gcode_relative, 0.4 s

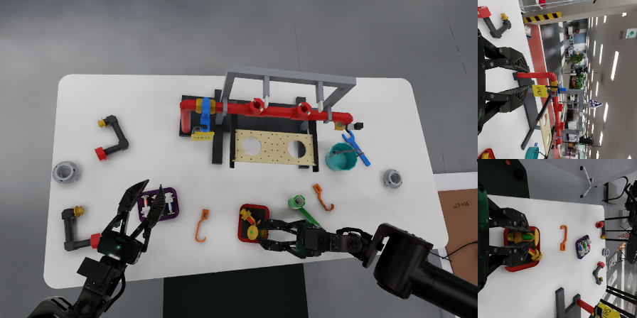R 299 2 44, 17 74 -65, 98 -19 3, 19. L 420 268 179, 90 -43 -11, -43 -90 0, 28. Camera 306 191 850, 24 -17 -95, -7 -98 16

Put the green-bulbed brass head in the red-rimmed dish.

T1 G91 G1 X0.6 Y-0.7 Z0.8 A0.0 B-0.1 C-0.1 S33.6
T2 G91 G1 X23.7 Y15.2 Z-19.6 A1.7 B5.5 C7.7 S28.5
